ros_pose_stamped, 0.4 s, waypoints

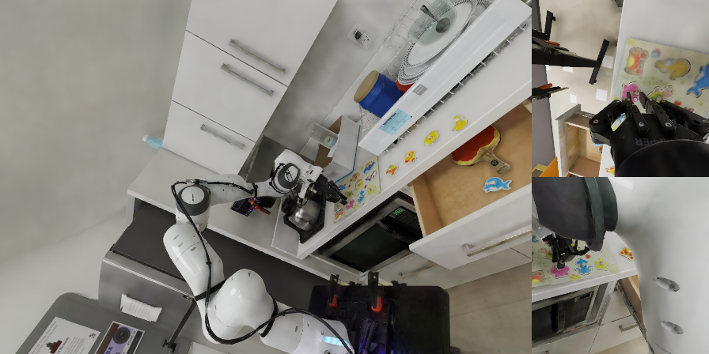R 545 111 37, -18 1 -98, 90 42 -16, 25. Camera -26 -774 567, 49 86 -16, 31 -34 -89
pose: {position: {x: 0.5451, y: 0.1114, z: 0.0369}, orientation: {x: -0.539, y: -0.837, z: 0.045, w: 0.080}}
gripper: {position: 0.0254}

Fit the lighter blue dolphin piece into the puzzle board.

pose: {position: {x: 0.5406, y: 0.1100, z: 0.0495}, orientation: {x: -0.538, y: -0.838, z: 0.049, w: 0.076}}
gripper: {position: 0.0262}
